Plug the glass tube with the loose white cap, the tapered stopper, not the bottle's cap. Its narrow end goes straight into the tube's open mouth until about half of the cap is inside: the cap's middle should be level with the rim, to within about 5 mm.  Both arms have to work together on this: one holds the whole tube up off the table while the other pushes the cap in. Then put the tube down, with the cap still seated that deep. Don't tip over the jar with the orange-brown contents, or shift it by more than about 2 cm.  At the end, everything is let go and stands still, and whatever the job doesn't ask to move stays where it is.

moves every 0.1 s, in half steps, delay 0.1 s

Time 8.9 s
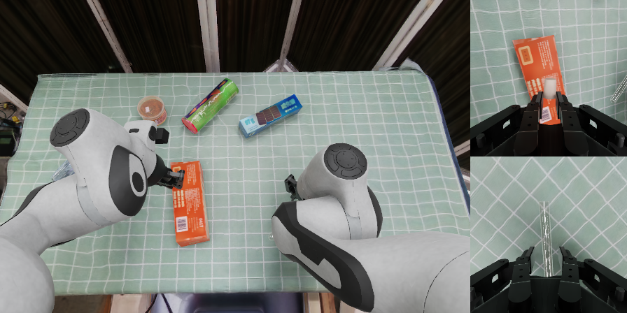C569 R552695292501600500574499433034e562549212 L469677300529596501595471491018e447547205

R504510503502490504500 L498502496
R502504504
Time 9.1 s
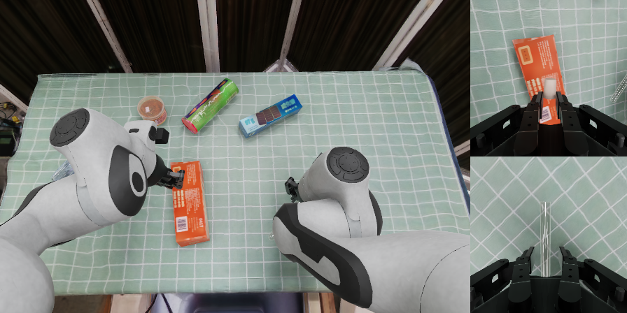C569 R552696292501600501577500436034e562549213 L469677300529596501595471491018e447547205

hold
hold
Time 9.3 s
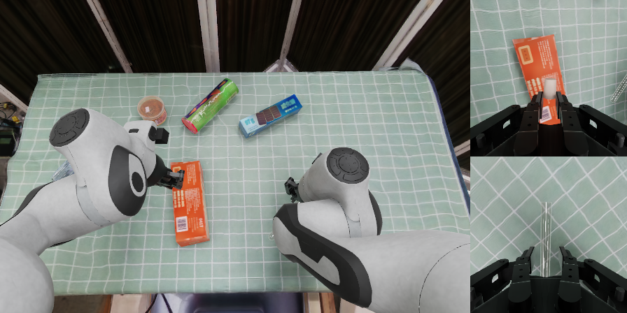C569 R552696292501600501577500437034e562549213 L469677300529596501595471491018e447547205

hold
hold
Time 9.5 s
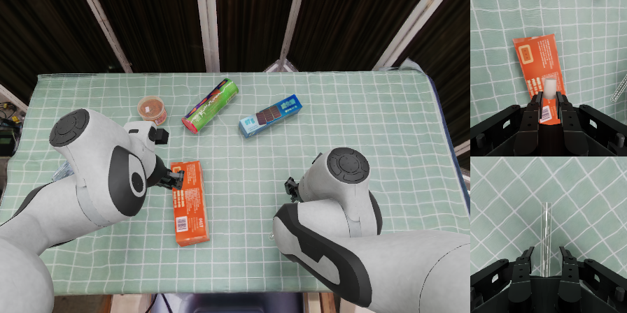C569 R552696292500600501578500437034e562549213 L468677300529596500595471491018e447547205

hold
hold
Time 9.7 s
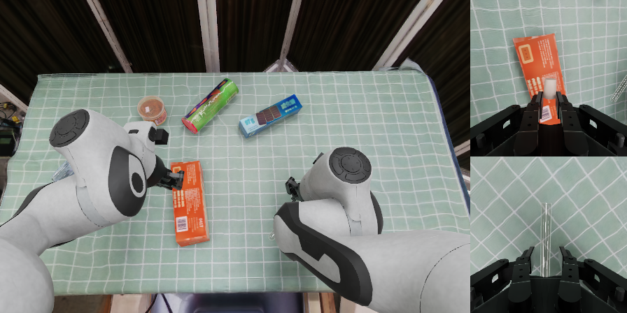C569 R552696292500600501577501437034e562550213 L468677300529596500595471491018e447547205

hold
hold
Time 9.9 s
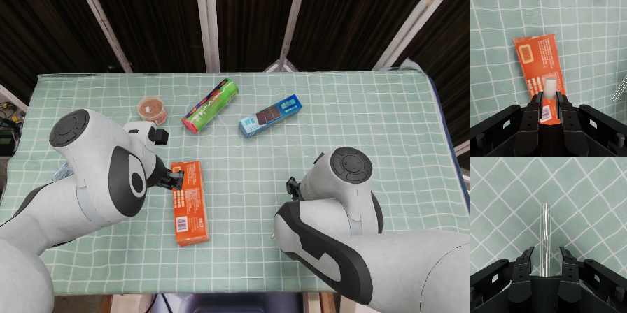C569 R552696292500600501577501437034e562550213 L468677300529596500595471492018e447547205

hold
hold
hold
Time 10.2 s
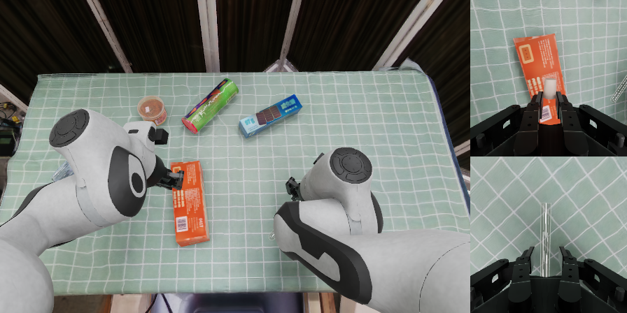C569 R552696292500600501577501437034e562550213 L468677300529596500595471492018e447547205

hold
hold
